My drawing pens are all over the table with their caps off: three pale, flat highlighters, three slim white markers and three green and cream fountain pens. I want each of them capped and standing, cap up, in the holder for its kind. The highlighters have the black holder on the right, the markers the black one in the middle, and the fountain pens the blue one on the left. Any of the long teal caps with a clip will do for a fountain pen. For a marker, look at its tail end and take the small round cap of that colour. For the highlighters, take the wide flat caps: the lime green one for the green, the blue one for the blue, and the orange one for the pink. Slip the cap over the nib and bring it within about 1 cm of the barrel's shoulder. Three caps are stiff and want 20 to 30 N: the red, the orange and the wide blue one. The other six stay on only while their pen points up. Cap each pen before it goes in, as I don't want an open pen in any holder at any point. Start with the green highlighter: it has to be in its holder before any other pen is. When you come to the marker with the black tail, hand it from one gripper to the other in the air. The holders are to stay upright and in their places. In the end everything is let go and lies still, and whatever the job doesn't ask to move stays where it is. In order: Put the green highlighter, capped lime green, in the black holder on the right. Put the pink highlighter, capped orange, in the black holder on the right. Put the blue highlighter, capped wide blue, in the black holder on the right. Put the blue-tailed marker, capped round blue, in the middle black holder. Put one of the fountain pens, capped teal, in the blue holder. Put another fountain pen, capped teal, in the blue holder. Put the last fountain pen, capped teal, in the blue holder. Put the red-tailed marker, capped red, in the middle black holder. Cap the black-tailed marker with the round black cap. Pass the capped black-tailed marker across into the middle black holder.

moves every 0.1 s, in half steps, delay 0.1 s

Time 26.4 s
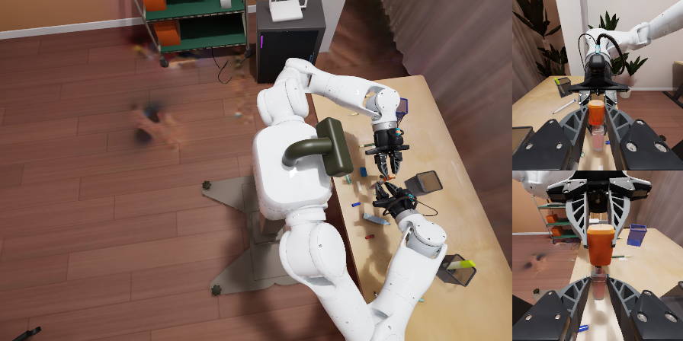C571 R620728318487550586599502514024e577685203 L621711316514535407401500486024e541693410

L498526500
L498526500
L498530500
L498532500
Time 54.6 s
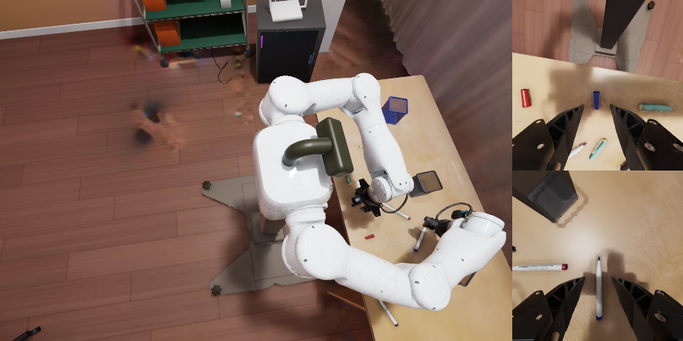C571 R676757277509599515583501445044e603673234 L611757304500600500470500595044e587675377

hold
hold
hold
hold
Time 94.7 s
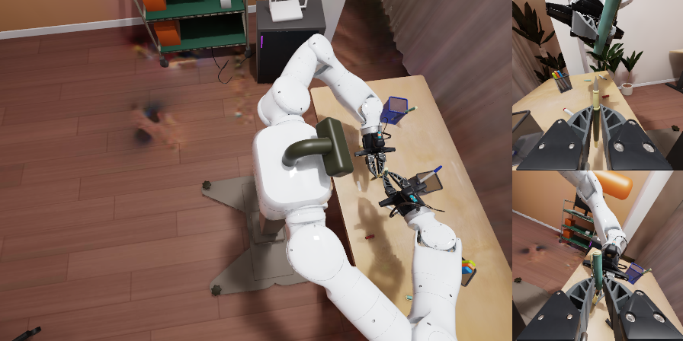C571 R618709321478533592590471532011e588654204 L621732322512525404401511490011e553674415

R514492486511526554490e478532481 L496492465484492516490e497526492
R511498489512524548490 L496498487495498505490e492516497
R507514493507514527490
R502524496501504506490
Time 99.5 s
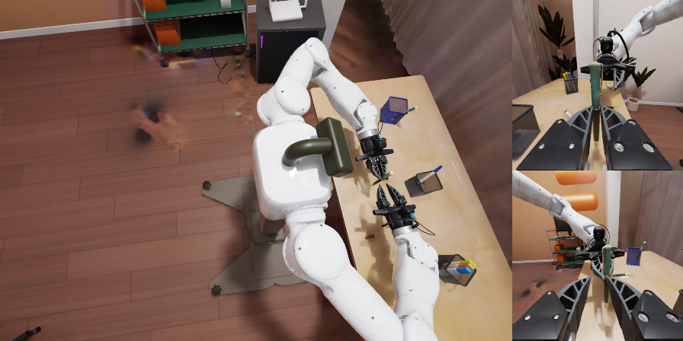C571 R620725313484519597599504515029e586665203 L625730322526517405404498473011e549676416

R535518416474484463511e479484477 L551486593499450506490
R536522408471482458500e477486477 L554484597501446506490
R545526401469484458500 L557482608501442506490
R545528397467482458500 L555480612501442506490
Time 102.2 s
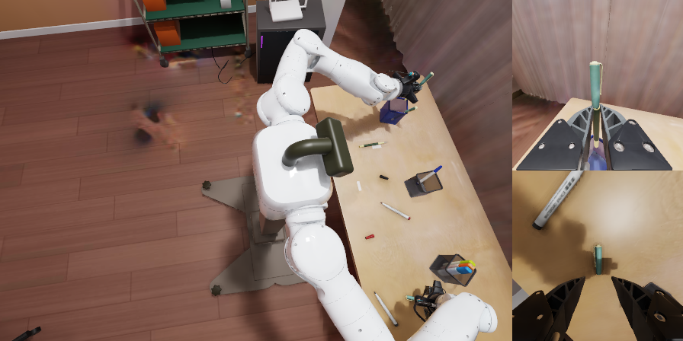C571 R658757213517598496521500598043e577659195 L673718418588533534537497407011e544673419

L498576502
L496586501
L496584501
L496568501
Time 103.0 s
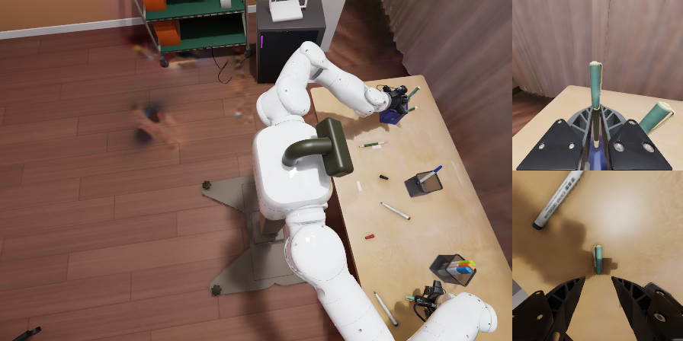C571 R658757213517598496521500598043e577659195 L673739418588534533536498407011e548681414

L496508498500502502510
L496506498500502502508
L494504497e492508501
L485498492
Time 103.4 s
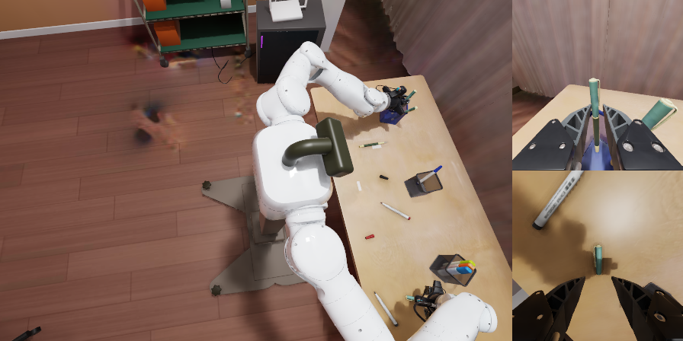C571 R658757213517598496521500598043e577659195 L673740418588534533536498407021e548681415

L475496491
L461490487
L454486482
L450492462496500514524
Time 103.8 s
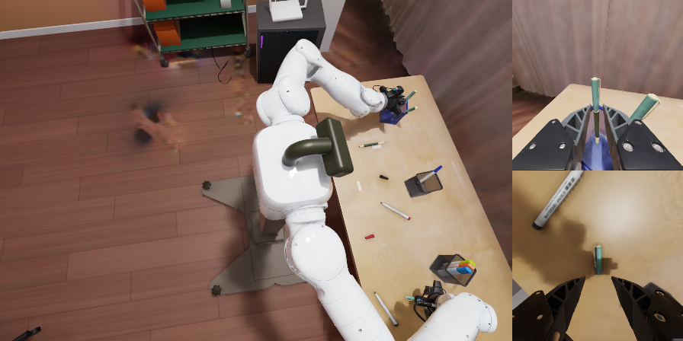C571 R658757213517598496521500598043e577659195 L668738417588534533536497407021e544679416

L450500445494500530524
L457498428491504539515
L459500422491506543500
L464512415490510547500
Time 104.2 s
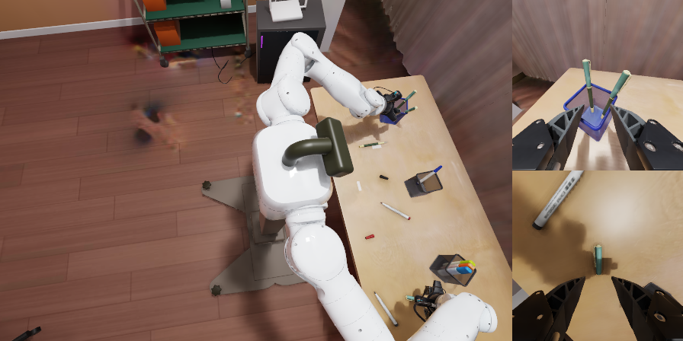C571 R658757213517598496521500598043e577659195 L657739406577556531536502407044e542676419

L467526411488512551500
L472534418485512553500
L475540424483512552500e554526468
L480542435484512548500e557526463
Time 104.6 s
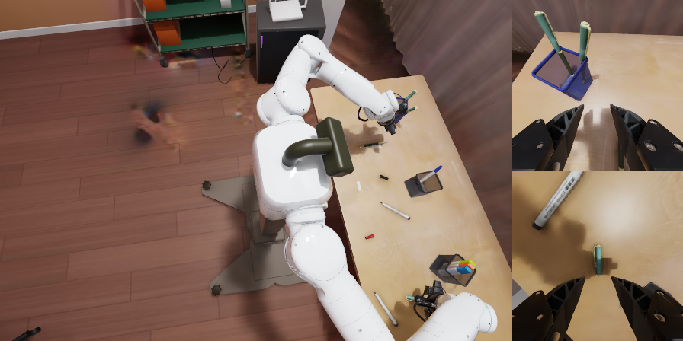C571 R658757213517598496521500598043e577659195 L649747389550584519526506404044e550676415

L479546439482512546500
L484540454485508540500
L487534462488506533500
L494520483494504517500
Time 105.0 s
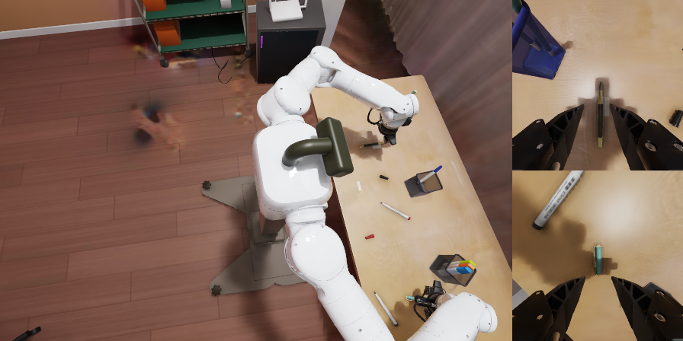C571 R658757213517598496521500598043e577659195 L644755377522597504518501402044e560680408

L498508498
L500504502
L498504500
hold
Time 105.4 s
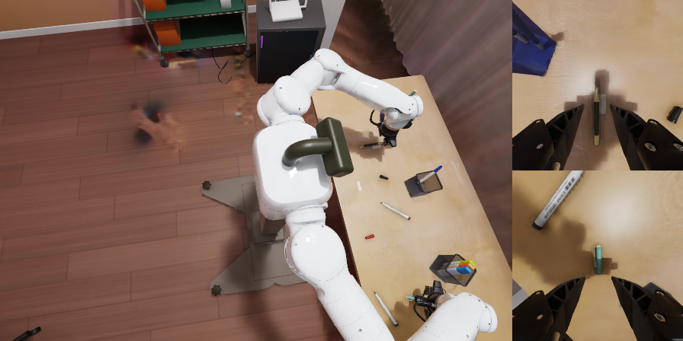C571 R658757213517598496521500598043e578659195 L644756375517598503517500401044e563680406

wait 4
R500514500500500500485 L498516500502500500483
R502530500500498500485 L496530500502500500483
R500540500500498500490 L494542497500500502490
R498542500 L496544500
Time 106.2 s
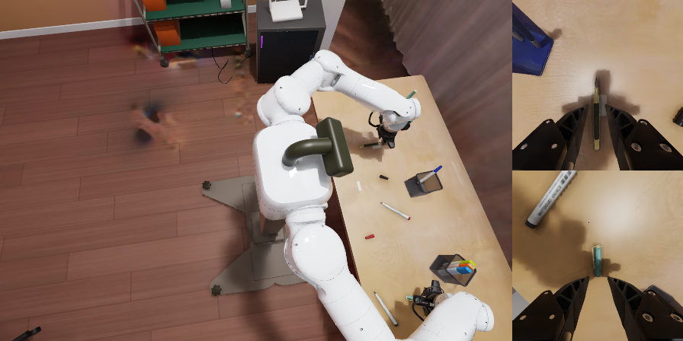C571 R659760213517598497520499598030e578660196 L644760375518598504516501401029e563681406

R496534498 L496536500e507498495
R496524498 L496526500e508492499
R498514498 L500510502
R500510500 L502506502
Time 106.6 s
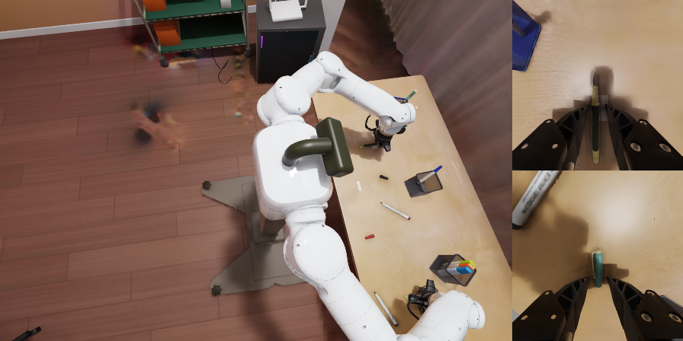C571 R658766213517598497520500598029e580662198 L643766375517599503516500401029e563682405

R500506500500498500471 L502502500500500500471
R500502500500498500471 L500502500500500500471
R498500498500500502484 L500502502502500500484
R498500498500500502490 L500502502502500500490
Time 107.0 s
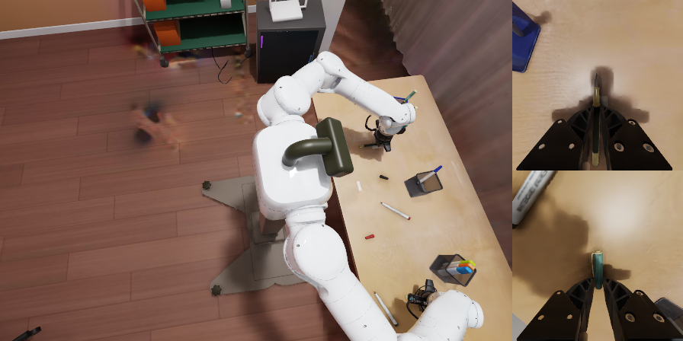C571 R659767214517598497520499598011e580662198 L643767375517598503516500401011e564682405

R498500498500500500490 L498502502502498500490
R500500500500500500490 L498502502500498500490
R498500500
hold
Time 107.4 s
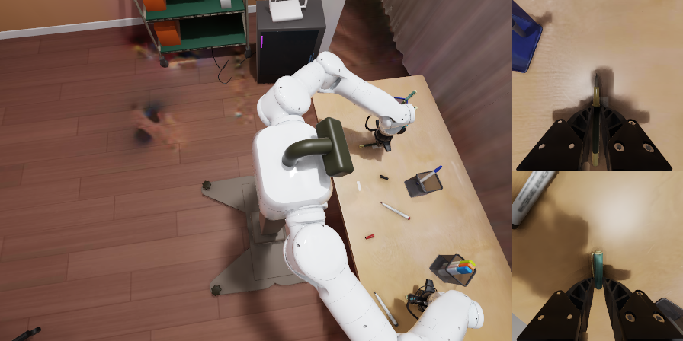C571 R658767213517598497520500598011e580662198 L643767375517598504517501401011e564682405

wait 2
R500488500 L498490500
R500476500 L498478500
R495462524514510502490 L502464486489506493490
R488456549526518505490 L506454470480512483490
R481448572533522508490 L499454462473516476490
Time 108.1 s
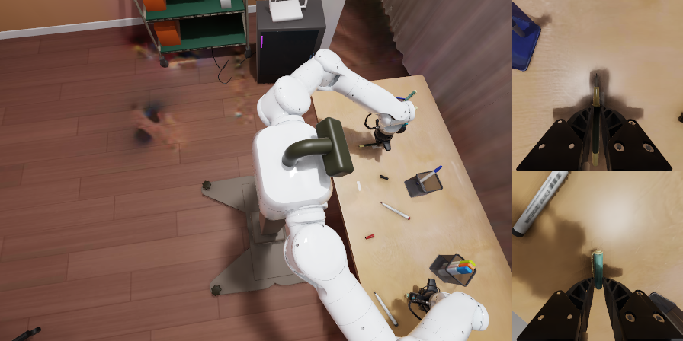C571 R656762217514599503524494597011e579660196 L642763373520598498514495401011e561680407

R475442588539524511490 L492458449469518472490e444476541
R470438599541524513490 L489460444468520468490e439476541
R467436605542524517490 L483462439468524464490
R464432614544524522490 L480464435464526463490
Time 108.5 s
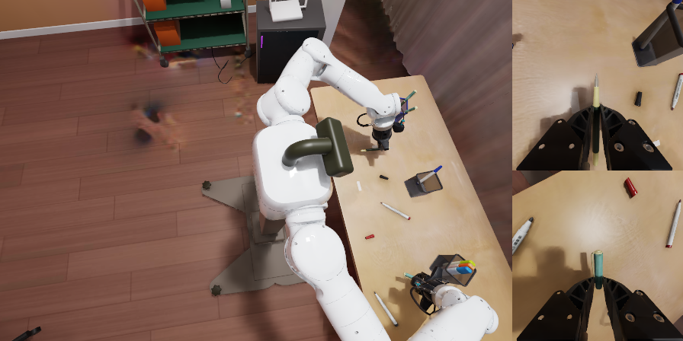C571 R650751236507596529543471586011e575658194 L641755362538588473496472404011e550677415

R463432616541524523490 L478464431464528461490
R459430620541524527490 L478464433465530459490
R456430624542522531490e496512498 L472466430463534459490
R456430624542522533490e502516502 L468470432463536457490
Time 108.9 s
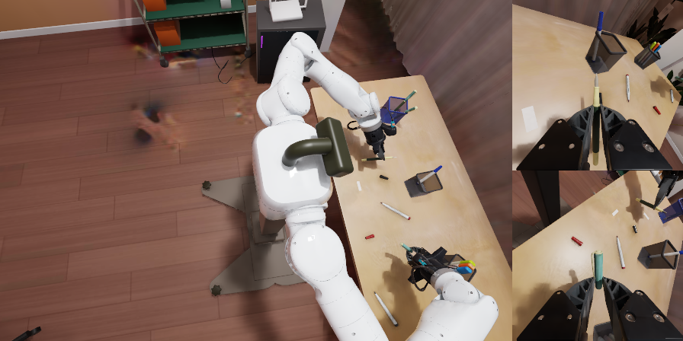C571 R641737261497582557564458564011e574657193 L637747347551563441464454419011e540676419

R454432623542522537490 L470472436465536455490
R453434621539518539490 L468472436465538453490
R455436621539516541490 L469472438468538452490
R457440616537516543490 L471474442470534450490
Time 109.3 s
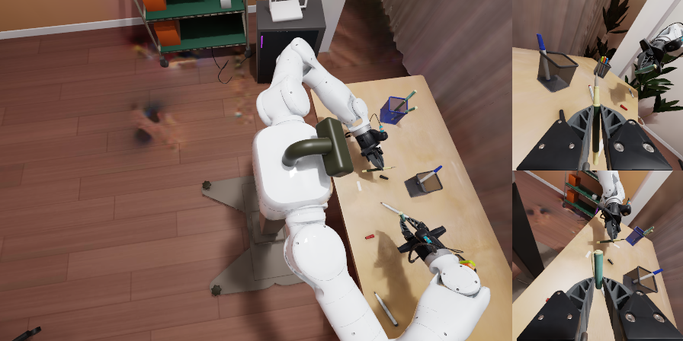C571 R632722286488559580584463540011e575660194 L630739333546526415428455447011e539681417

R458444610535516545490 L473472442470534448490e526566457
R461452600533516544490e512532514 L474474446476532449490e528564451
R463458590531514542490e510538513 L484474454478526449490
R469470575525512539490 L486476464481520455490
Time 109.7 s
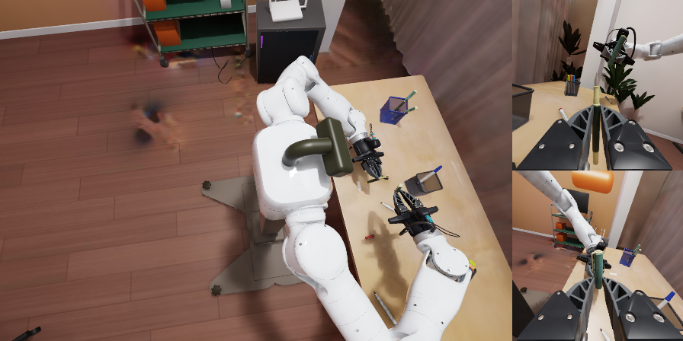C571 R624711308484532594596485521011e579664197 L623734321526494404405479475011e545693409

R474482561522510535490 L490480469487516460490
R486502533512506520490 L498488486495508477490
R493520511503502506490 L506492497499502492490
R500520502 L508492503
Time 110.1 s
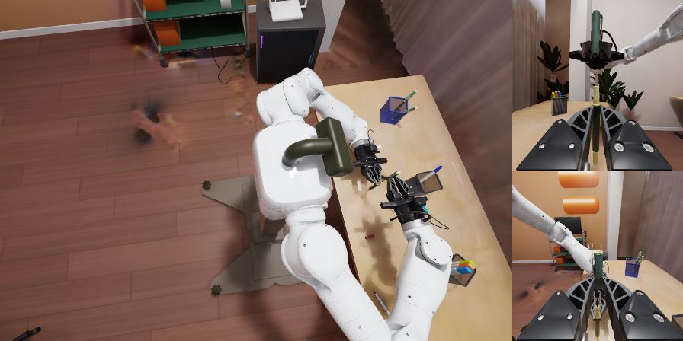C571 R620708317485517597599501515011e580668199 L620732316514483403401497486011e549698402

R500518502 L506490501
R502510500 L506490501
R502504500 L506490501
L506494501
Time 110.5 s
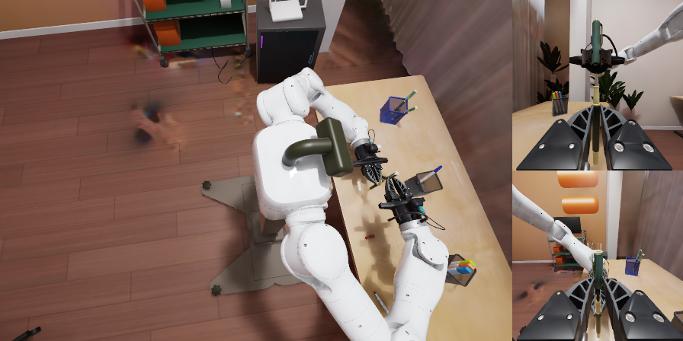C571 R620711317486517598599502514011e580669199 L620731316514483403401498486011e549698402

L502496500
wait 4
R500502502
R500504504
R500510504
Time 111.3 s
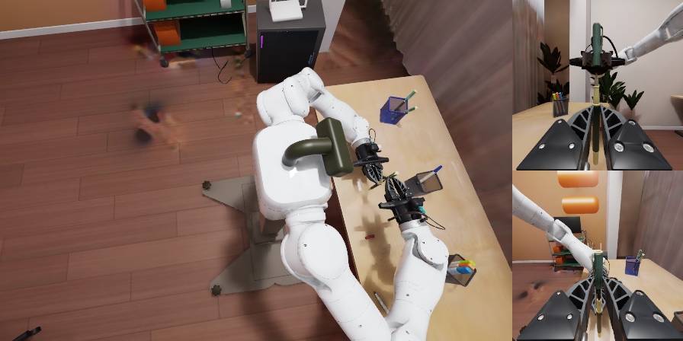C571 R620711318486517598599502514011e581670200 L620731316514482403401499486011e550698402

R500514502
R500512500
R500508500
R500506500
